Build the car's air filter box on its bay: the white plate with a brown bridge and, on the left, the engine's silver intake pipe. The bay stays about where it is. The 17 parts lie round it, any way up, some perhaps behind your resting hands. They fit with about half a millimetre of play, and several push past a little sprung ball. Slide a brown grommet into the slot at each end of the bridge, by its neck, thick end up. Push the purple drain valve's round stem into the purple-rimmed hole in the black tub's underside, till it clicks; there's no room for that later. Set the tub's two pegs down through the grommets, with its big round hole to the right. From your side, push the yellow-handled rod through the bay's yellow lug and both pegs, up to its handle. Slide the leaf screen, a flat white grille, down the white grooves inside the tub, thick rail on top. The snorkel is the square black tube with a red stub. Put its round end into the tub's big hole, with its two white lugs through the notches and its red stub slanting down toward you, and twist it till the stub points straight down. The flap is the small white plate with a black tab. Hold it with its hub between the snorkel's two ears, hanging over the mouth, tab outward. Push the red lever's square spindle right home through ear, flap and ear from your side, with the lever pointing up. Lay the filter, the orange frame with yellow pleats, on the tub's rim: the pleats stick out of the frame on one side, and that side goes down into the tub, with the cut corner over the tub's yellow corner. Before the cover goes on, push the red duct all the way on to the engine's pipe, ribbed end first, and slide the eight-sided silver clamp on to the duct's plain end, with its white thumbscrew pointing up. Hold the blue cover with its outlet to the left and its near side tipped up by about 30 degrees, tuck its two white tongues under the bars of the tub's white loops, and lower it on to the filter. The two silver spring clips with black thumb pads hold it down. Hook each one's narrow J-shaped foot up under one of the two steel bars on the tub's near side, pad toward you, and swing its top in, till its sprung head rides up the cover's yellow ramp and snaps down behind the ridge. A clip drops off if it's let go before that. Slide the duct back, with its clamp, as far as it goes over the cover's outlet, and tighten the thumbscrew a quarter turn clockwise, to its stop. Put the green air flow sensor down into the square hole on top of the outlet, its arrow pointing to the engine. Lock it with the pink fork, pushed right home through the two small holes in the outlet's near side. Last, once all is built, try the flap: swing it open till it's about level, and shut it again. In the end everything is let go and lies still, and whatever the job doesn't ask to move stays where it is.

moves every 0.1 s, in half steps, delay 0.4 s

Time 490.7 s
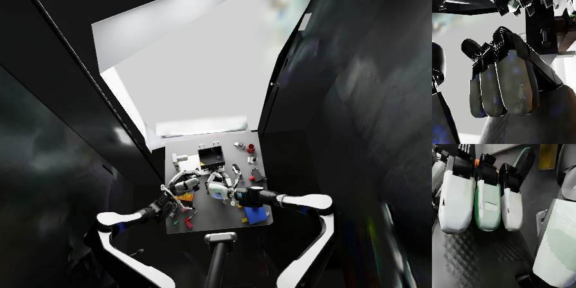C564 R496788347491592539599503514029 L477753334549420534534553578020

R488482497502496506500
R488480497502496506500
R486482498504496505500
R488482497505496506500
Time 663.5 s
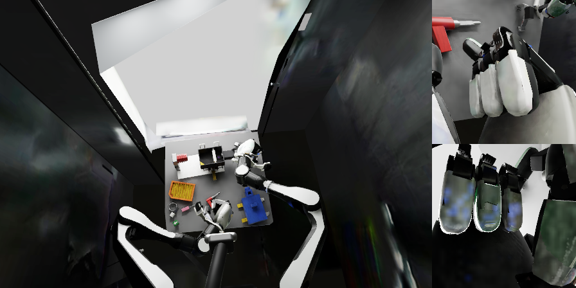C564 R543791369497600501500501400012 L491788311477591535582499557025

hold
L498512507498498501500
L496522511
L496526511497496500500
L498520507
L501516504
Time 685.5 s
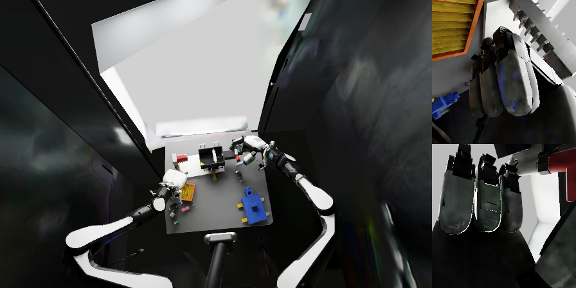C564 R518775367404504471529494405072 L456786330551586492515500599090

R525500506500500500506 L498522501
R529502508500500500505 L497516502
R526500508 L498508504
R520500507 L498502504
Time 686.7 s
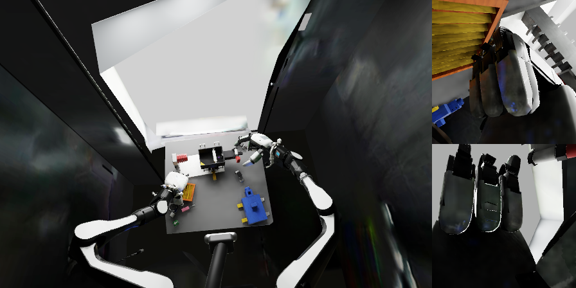C564 R526775370404503471529494404087 L456793330550586491516501599090

L498498501501500502460
hold
hold
hold
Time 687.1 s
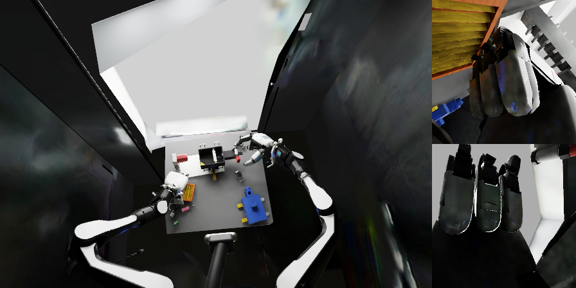C564 R527775370404503471529494404087 L456793330551586492515500599083

hold
hold
L498478501
L500454503
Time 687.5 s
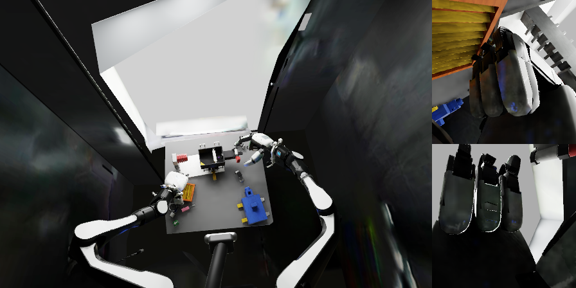C564 R527775370404503471529494404087 L456793331550586492515500599083

L510426503501500494490
L516408508504498492490
L530400507506498485490
L546398508507496480490
L567408509507496480490
L585416516504496479490
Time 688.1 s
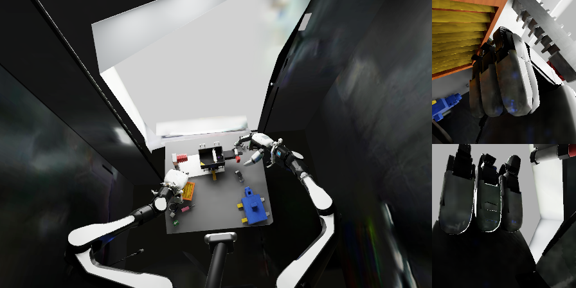C564 R527775370404503471529494404087 L456783331549587492516500599083

L581436527504494485490
L578450536502492489490
L565462536500492493490
L556466548498490497490
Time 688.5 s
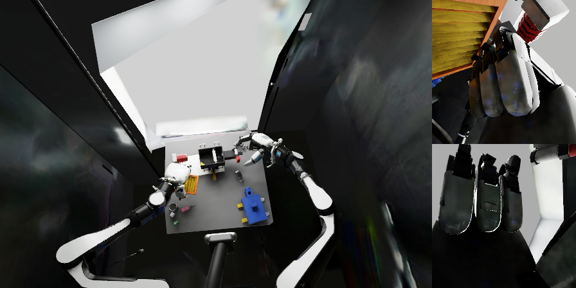C564 R527775370404503471529494404087 L464767333556583497513495599083

L552470556497488500490
L551472557497488500490
L550478560496488505490
L548486567495486506490
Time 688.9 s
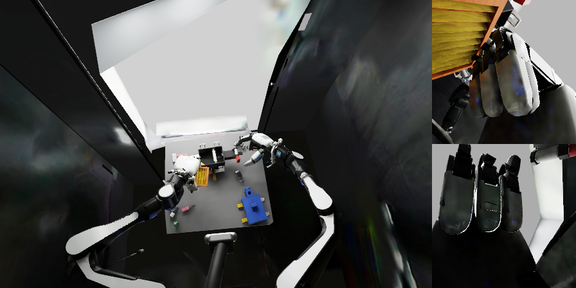C564 R527775370404503471529494404087 L476758340560580500505496600083

L545488566495486506490
L541506564494486509490
L537520562494484509490
L531526551494486509490
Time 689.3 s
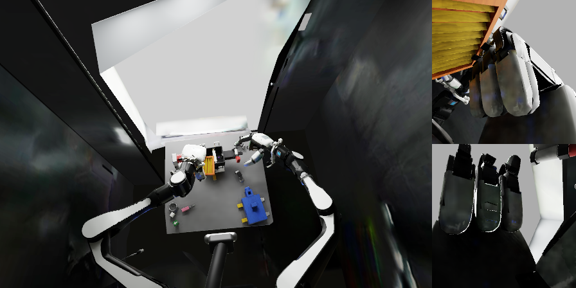C564 R527775370404503471529494404087 L483755352557582504495499600083

L528530537496494505490
L521532524
L516530518
L511520514
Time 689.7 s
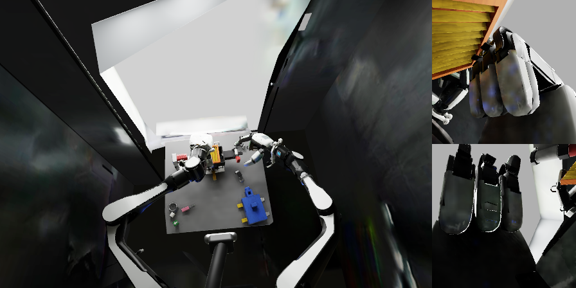C564 R527775370404503471529494404087 L488757363550586507484502599083

L506514511
L508512507
L506514505
L506514505
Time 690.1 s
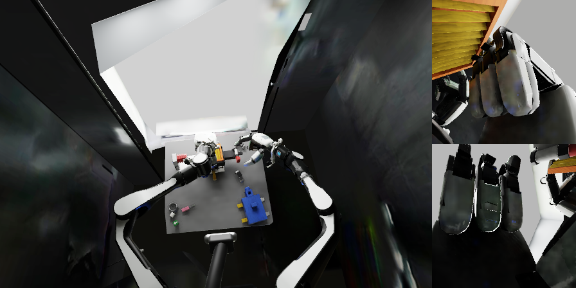C564 R527775370404503471529494404087 L490763366549587505483503599083

L506514505
L506512505
L505504504
L504498505
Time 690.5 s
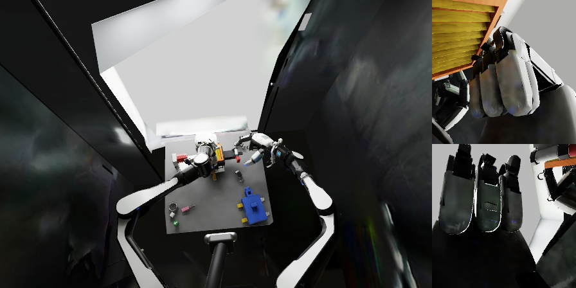C564 R527775370404503471529494404087 L490766367549587506484503599083

L504496505
L504496502
L504496502
L504496502
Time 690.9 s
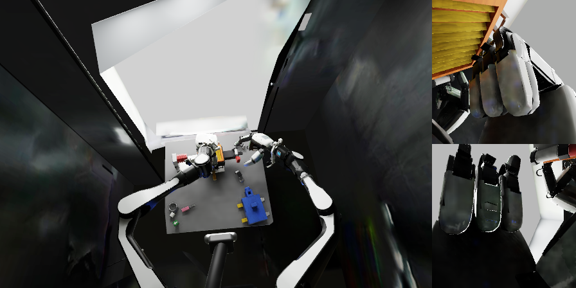C564 R527775370404503471529494404087 L490768367549587506484503599083

L502496503
L502496503
L504496502
L505496504
L505496504
L504496502
L504496502
L504496502
L504496502
L508500501503500498490
L512502499
L510506497503500500490
L512508496504502502490
L512508499504502502490
L507504500
L501500502
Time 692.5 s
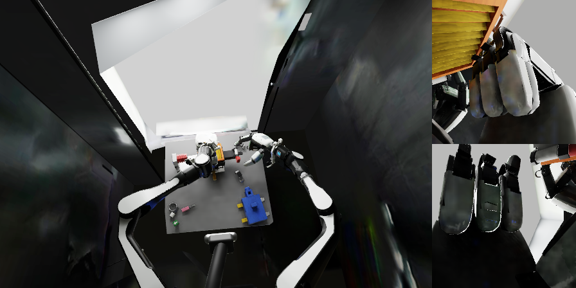C564 R527775370404503471529494404087 L491768368550586508483501598083

hold
hold
hold
hold
